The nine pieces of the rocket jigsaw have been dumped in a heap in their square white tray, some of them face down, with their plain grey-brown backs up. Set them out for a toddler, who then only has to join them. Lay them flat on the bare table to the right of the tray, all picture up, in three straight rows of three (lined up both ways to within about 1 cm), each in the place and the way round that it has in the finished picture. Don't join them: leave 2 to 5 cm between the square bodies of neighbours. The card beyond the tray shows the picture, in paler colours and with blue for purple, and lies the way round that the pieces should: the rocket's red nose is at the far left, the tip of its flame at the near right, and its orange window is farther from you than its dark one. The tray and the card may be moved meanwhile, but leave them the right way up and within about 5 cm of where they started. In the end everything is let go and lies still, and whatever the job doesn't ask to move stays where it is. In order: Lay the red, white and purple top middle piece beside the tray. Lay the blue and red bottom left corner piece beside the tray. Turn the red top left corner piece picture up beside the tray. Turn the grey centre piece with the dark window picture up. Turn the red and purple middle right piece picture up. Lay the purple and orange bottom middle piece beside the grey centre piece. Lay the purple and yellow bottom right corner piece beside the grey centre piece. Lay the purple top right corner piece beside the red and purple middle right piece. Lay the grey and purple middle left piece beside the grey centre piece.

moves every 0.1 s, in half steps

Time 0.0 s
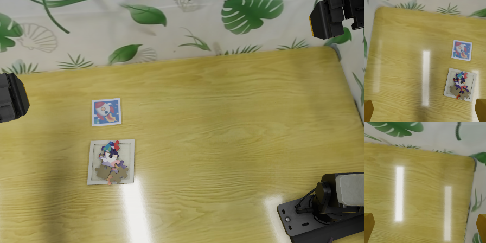C566 R573611345486589544596502526094 L425608301487588546596500527094

L508520501498492493460
L518540502496484488460
L539580505493466477467
L555604506493452466485
L561620500489438463493
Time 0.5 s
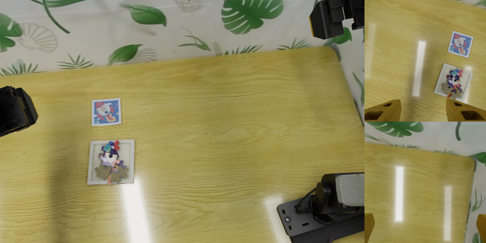C566 R573611345486589544596502526094 L431624302490593537591493541040

L562620498490430461500
L563622500489424465500
L563626502484420467500
L563632502480420472500
L561634501479418474500
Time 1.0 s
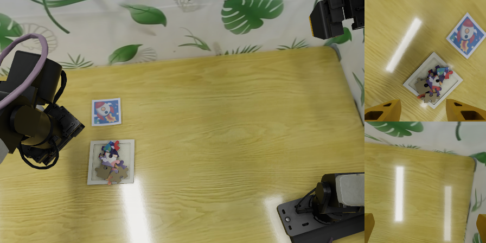C566 R573611345486589544596502526094 L442648303495597525567485572040

L555628500482420479500
L551622498480422483500
L539590496485436489500
L527564496489450494500
L517544499495468496500
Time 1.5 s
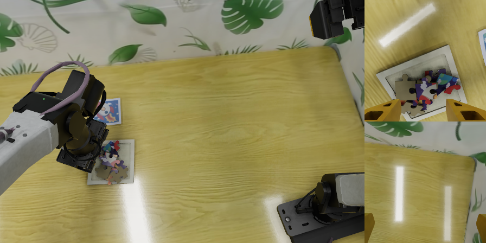C566 R573611345486589544596502526094 L451671303497599510530491595040

L515542501499482497500
L509540497498490499500
L508534494
L508522496
L505512497
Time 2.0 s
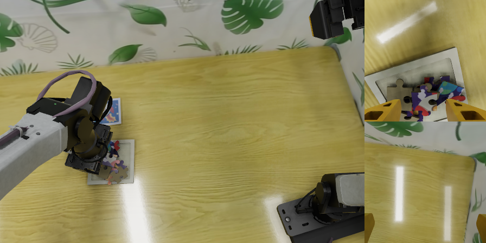C566 R573611345486589544596502526094 L452677303497599510524491597040

L504508499
L504506499
L504506499
L504506499
L503506499
L503504499
hold
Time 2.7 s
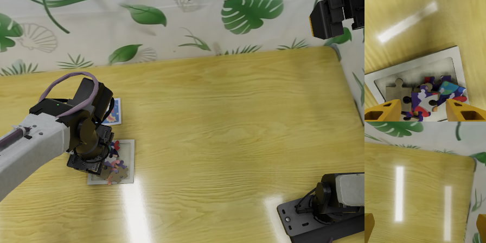C566 R573611345486589544596502526094 L453678303497600509523492597040

hold
hold
hold
L504508501504500499500
L508514501507500498500
L506512496
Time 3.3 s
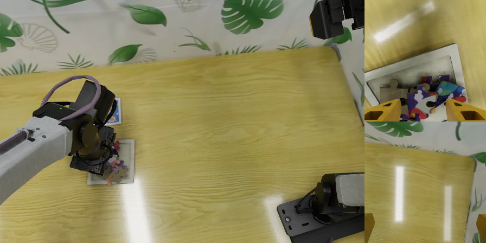C566 R573611345486589544596502526094 L454680304498599512524489597040

L503510497
L504510501
L504510501
L501512498
L500512500
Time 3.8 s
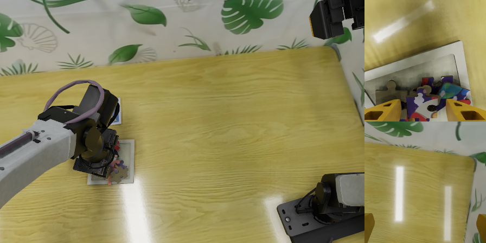C566 R573611345486589544596502526094 L455682304498599512523488597040

L500508500
L498508499
L498504499
hold
hold
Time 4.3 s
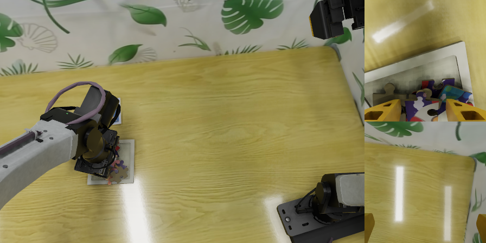C566 R573611345486589544596502526094 L455683304498599512523488597040

hold
L498500499502500501492
L498500499502500501492
hold
L499496502
L499496502
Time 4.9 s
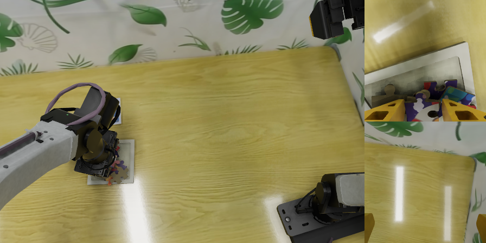C566 R573611345486589544596502526094 L455684303498599512523489597033

L499496504
L499496502502500501492
L501496503502500501492
L501496503
L501496503
L501496503
L501496503500500500507
hold
L504484512507500498500
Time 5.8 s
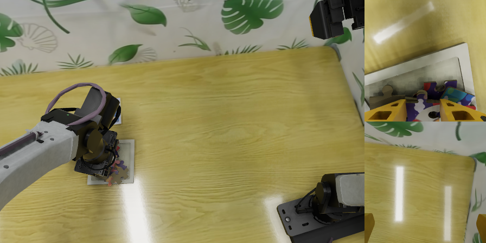C566 R573611345486589544596502526094 L455684303497599512523489597029

L509470524512500496500
L511456531517500493500
L514444539522502492500
L510436527510502495500
L506434513497500501500
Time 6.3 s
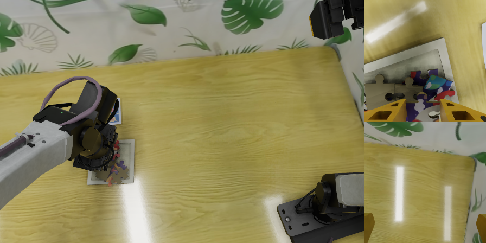C566 R573611345486589544596502526094 L456678306499598518523482596029

L504444506493500502500
L506454508496500501500
L506470508
L505480510
L506486508
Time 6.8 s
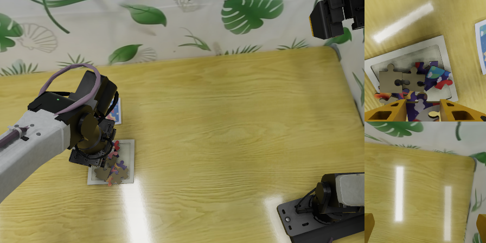C566 R573611345486589544596502526094 L455672305497599513523488597029

L504486508
L504486508
L505486510
L504490508
L503494505
hold
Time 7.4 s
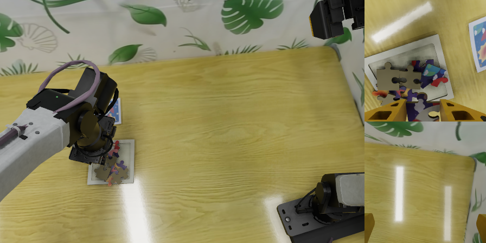C566 R573611345486589544596502526094 L456671306497599514523487596029

hold
hold
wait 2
L509500503499516502500
L516498508497530503500
L533500515496562507500
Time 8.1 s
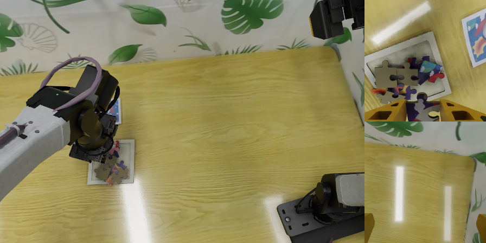C566 R573611345486589544596502526094 L457668307498599515530486594029

L545508522492588510500
L552516522490606511500
L552518520489614513500
L554516520490618511500
L554518520490620511500
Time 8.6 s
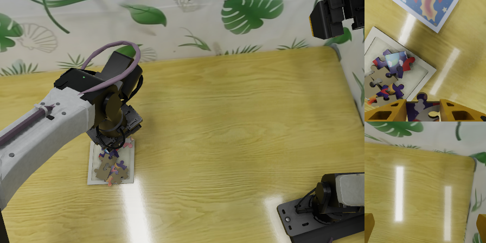C566 R573611345486589544596502526094 L468668313501599512580492559029

L554520522490620511500
L554522522492622512500
L556522523492622510500
L554522520492622510500
L554524520490622509500
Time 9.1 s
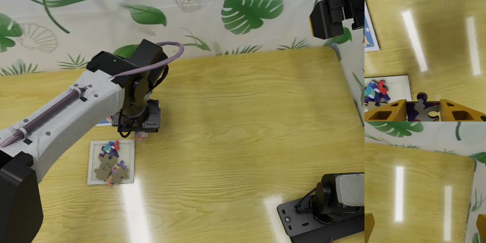C566 R573611345486589544596502526094 L479668318502600509600499491029

L554526520491622508500
L556530523491624508500
L556532521492624506500
L556534521494624506500
L554536520492622506500
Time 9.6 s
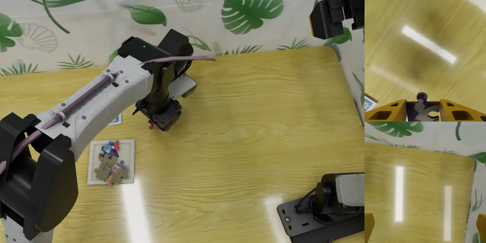C566 R573611345486589544596502526094 L490670323502600505568502427029

L551540517492618504500
L549546517492614504500
L535544508493592502500
L527542503493572502500
L520548498493546502500
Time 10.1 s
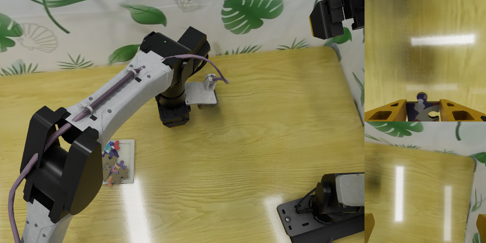C566 R573611345486589544596502526094 L496673327502600503518503402029

L518558496494526500500
L517562493491514501500
L516562491491510501500
L510554489491506501500
L509540492494506500500
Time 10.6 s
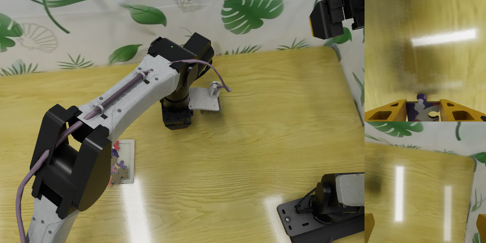C566 R573611345486589544596502526094 L498678327501600502511502401029

L505534491494504500500
L505534491494504500500
L506534489494504500500
L506534489494504500500
L503532486491504501500
L498528487493502502500
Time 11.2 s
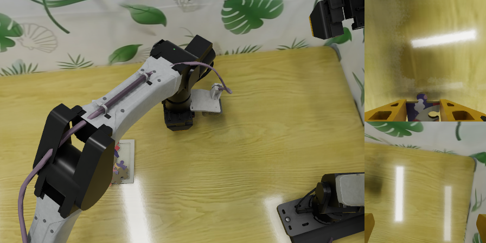C566 R573611345486589544596502526094 L499680327502600501510501400029

L496518492
L499506497
hold
hold
L504504499
L506510500
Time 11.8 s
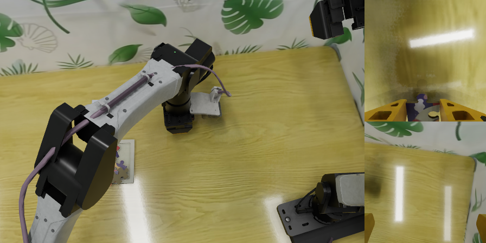C566 R573611345486589544596502526094 L499682326502600500509499400029

L509514499
L507514498
L507514498
L506512500
L506510502
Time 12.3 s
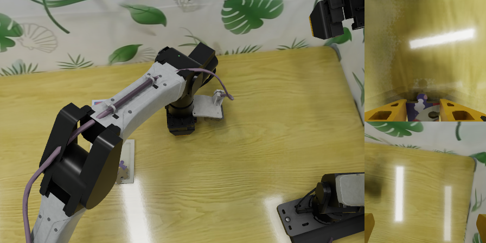C566 R573611345486589544596502526094 L501685326502600499508499400029

L502508501
L500508500
L500506500
L501506498
L501504498497496501516
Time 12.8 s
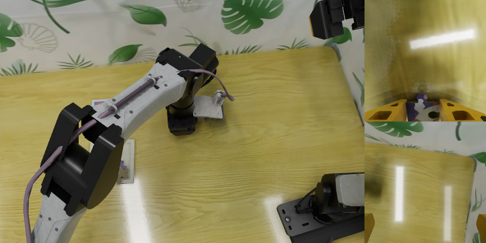C566 R573611345486589544596502526094 L501686326502600500508499400032

L499504497497496501516
L500502500498496499509
hold
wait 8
L504484508503496497500
L510472514506498494500
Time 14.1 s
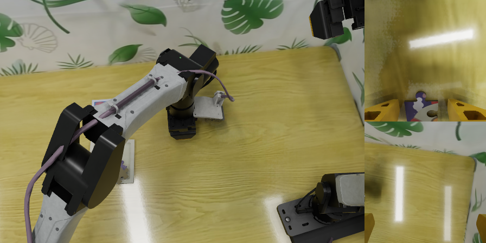C566 R573611345486589544596502526094 L501686325501600499508499400044

L514456520511498493500
L517442525514498490500
L499430516513494492507
L477420505511490493507
L429410480508464494500
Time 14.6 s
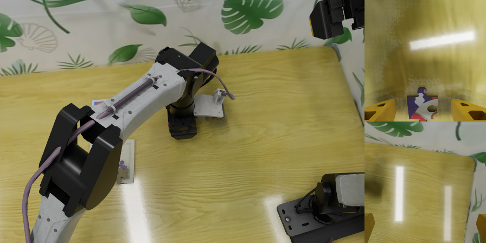C566 R573611345486589544596502526094 L500683324502600499511499401050

L387404460508440496500
L355418455507420498491
L343438458506410500491
L350464456506412502495
L357482454505414504500
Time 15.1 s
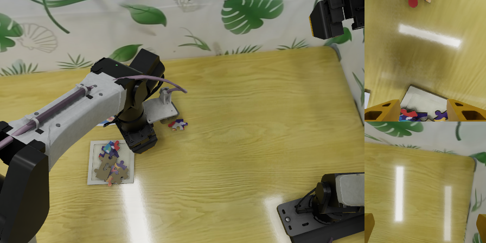C566 R573611345486589544596502526094 L473676312501600497555497416042

L391488467507432504500
L420488481509448505500
L453498501511470504500
L467508510509482503500
L475508513509490503500
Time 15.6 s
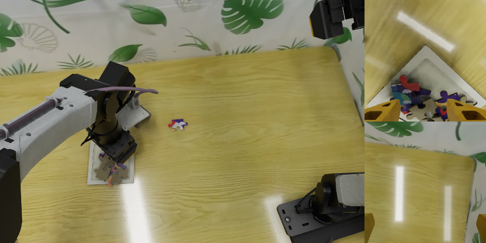C566 R573611345486589544596502526094 L462679308501600497574497433042

L477508511508492503500
L478504508507494504500
L478498508505494504500
L479496506504496506500
L480494508505496504500
L480494508505496504500
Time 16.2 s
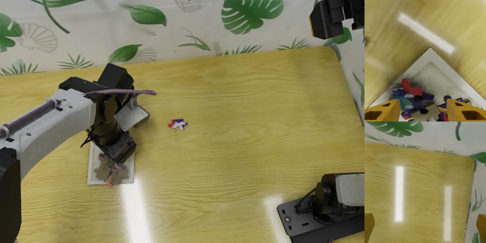C566 R573611345486589544596502526094 L462681308502600499575498433042

L481494506505496504500
L484494505505496504500
L490492505
L496490505
L499490504
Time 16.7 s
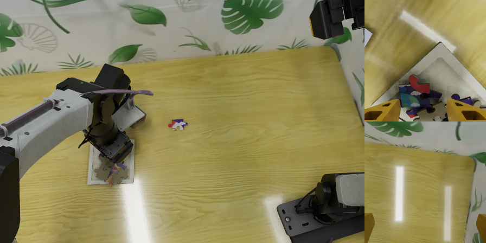C566 R573611345486589544596502526094 L460681308499600499576500434042

L501490504
L501492503
L501494503
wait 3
L497506503
L494510506
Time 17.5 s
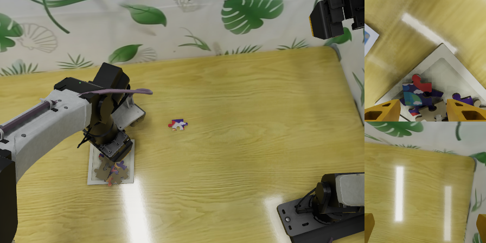C566 R573611345486589544596502526094 L460680309500600501576501435042

L494512504
L494518500
L494522498
L495522496493502502500
L496524494493504502500
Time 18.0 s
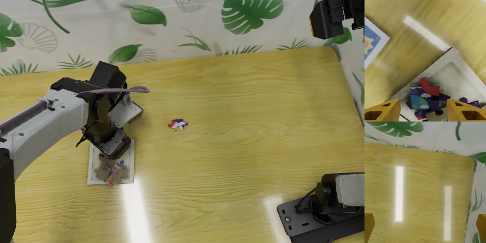C566 R573611345486589544596502526094 L459681311501600503577502436042

L497526495493504502500
L497528495493504502500
L496530492491504503500
L497530491491504503500
L498530489491504503500
L497528491491504503500
L498528489491504503500
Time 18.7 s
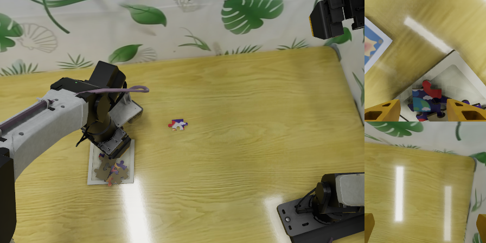C566 R573611345486589544596502526094 L459681311501600504577502437042

L497528491491504503500
L497522491493504502500
L497512495
L499506497
hold
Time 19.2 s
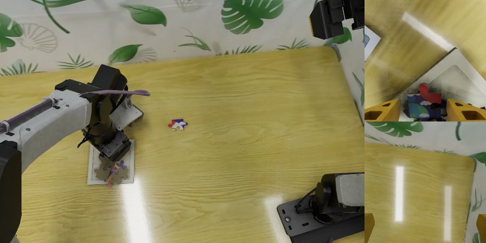C566 R573611345486589544596502526094 L458684310500600501576501435042

hold
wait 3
L502500501500500500492
L503500499500500500492
L503500499500500500488
L503500499500500500491
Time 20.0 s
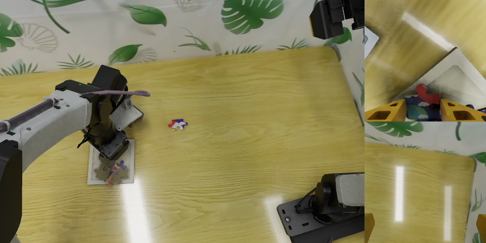C566 R573611345486589544596502526094 L458684310499600500576501435029

L503498499500500500495
hold
L507486511504500499500
L510472520509500497500
L512458527515500494507
L515444537519500494500
L513428530512500496500
L511414523504500499500
L510416520503500499500
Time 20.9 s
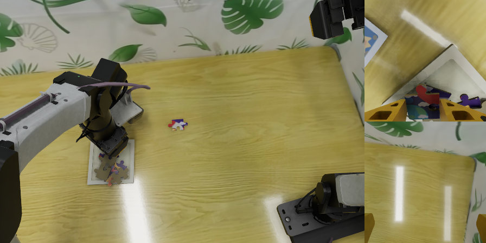C566 R573611345486589544596502526094 L458679311499600498576500435029

L510428520505500497500
L511448518508500496500
L509460518509500497500
L508464515509500497500
L508466515509500497500
L508466515509500497500
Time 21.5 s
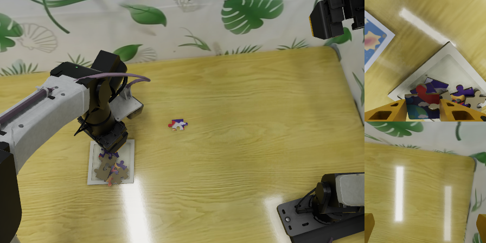C566 R573611345486589544596502526094 L458676311498600497576499435029

L508464515509500497500
L508468515509500497500
L505476510507500498500
L503486505
hold
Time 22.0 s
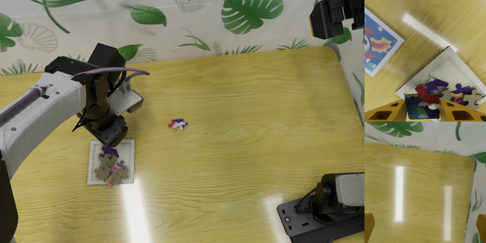C566 R573611345486589544596502526094 L459672313500600501576501435029

hold
hold
L519498487501484498500
L537498472501470498500
L574500443501440498500
L600508416499414497500
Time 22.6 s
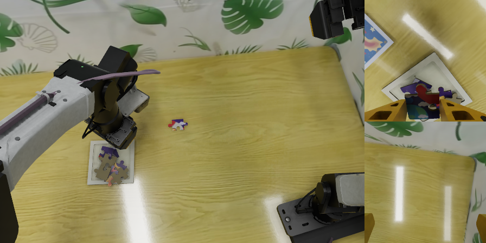C566 R573611345486589544596502526094 L467669310501600503585501447029

L603528402495398496500
L595542405495390496500
L563548431494404498500
L539548448494422498500
L515554469494448500500
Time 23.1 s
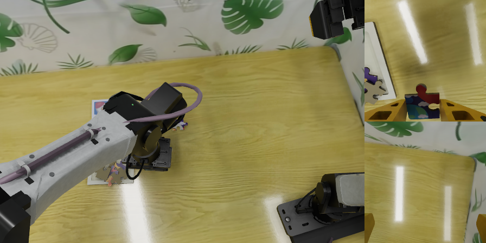C566 R573611345486589544596502526094 L485673297503600504600497497029

L506562475492470504500
L501562477492486506500
L498564474489494507500
L492558474489498509500
L489550475489498509500
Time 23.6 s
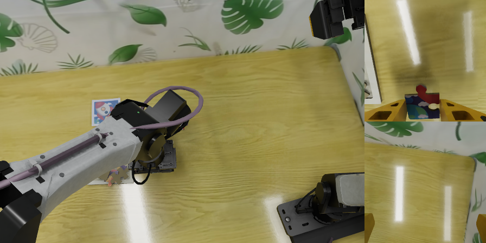C566 R573611345486589544596502526094 L487677297504600506600496506029

L489544477489500507500
L491544478489500507500
L489542475489502507500
L491542478489502507500
L492534480491502508500
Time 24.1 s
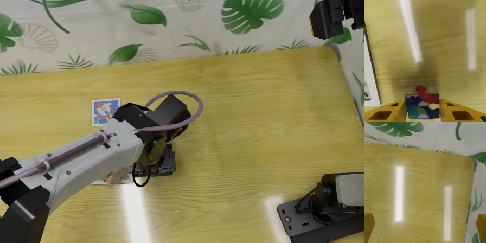C566 R573611345486589544596502526094 L486680296502600503600498507029

L498518489495500503500
L500506494
hold
hold
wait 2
L502506501
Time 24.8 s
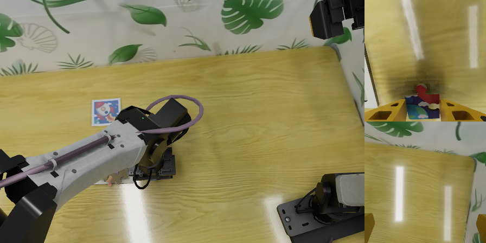C566 R573611345486589544596502526094 L485682294501600501600499507029

L506510500
L507514498
L506518496
L501522496
L499516496
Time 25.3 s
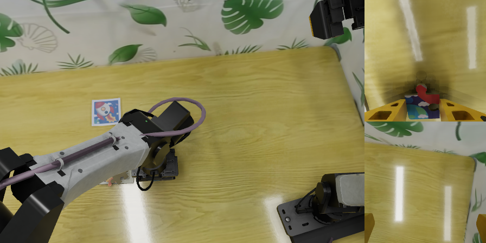C566 R573611345486589544596502526094 L487685294502600502600498507029

L499512497
L499510497
L500508500
L499508497
L499506497499500504516
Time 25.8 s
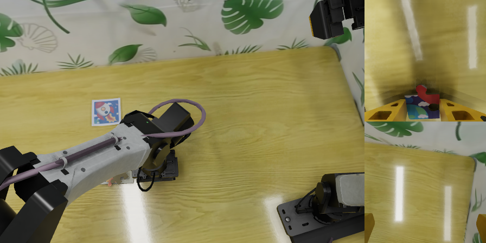C566 R573611345486589544596502526094 L487686294502600502600498507032

L498504499499500502516
L498504499499500502509
hold
hold
hold
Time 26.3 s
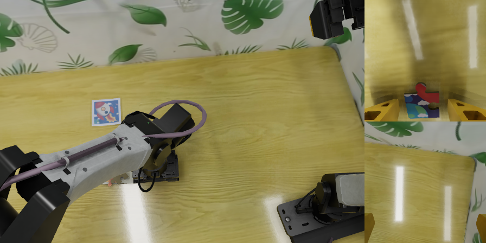C566 R573611345486589544596502526094 L487686294501600501600499507044

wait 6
L505486510505500497500
L513474517508500494500
L519460525511500491500
L525446532517500487500
L515432530515494486507
L501420523513488487507
L466412518506448483500
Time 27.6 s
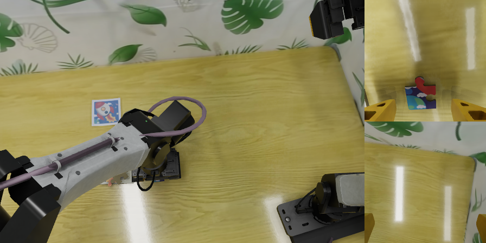C566 R573611345486589544596502526094 L487682294503600503599497510050

L434410514501410479500
L406430509493380477491
L393454491487370477491
L396482482480372477495
L404494478480376477500
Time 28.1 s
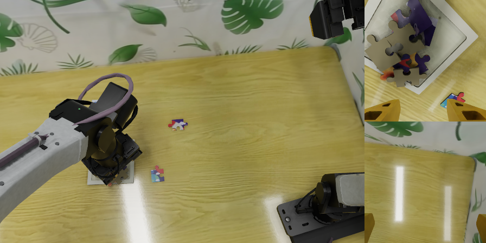C566 R573611345486589544596502526094 L465674296509600502566492574042

L434498484486402480500
L460498488491426484500
L486506497496456486500
L495514503502476488500
L499514504503488491500
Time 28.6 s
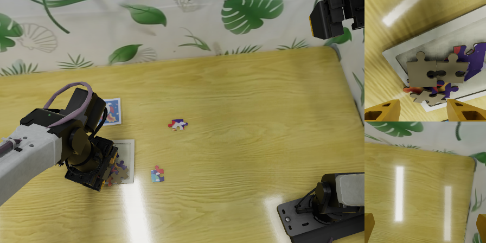C566 R573611345486589544596502526094 L457678294514599500534495594042

L497514501502492494500
L497508501500494494500
L498504499499496496500
L498502499499496496500
hold
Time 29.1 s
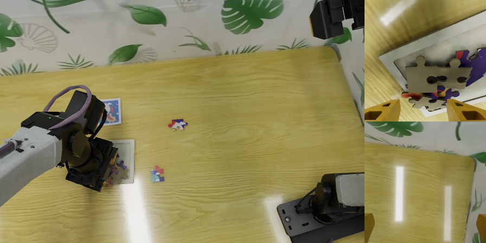C566 R573611345486589544596502526094 L457680294515599501533494594042

hold
L496506499501496492500
L496510501500496487500
L496510501499498489500
L497510501501500492500
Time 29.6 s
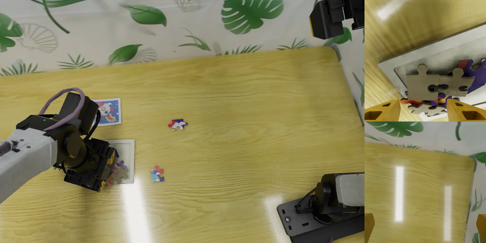C566 R573611345486589544596502526094 L456681294519598502529493596042

L500512500
L499510497
L501508498
L500508500
L500506500
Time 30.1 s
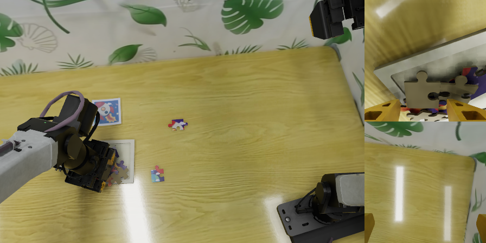C566 R573611345486589544596502526094 L456683294520598502528493596042

L501506498
hold
hold
hold
hold
